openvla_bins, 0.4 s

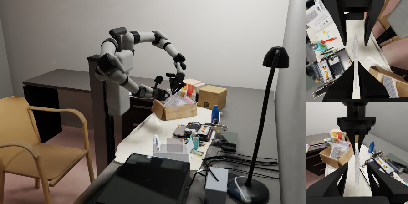R 79 -45 1850, 70 5 72, 69 25 -68, 49. L 124 -56 1894, -41 91 -9, -68 -24 69, 9. Camera 846, 0 -94 -34

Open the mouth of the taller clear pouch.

107 125 115 138 115 124 142 128 128 128 128 127 128 0
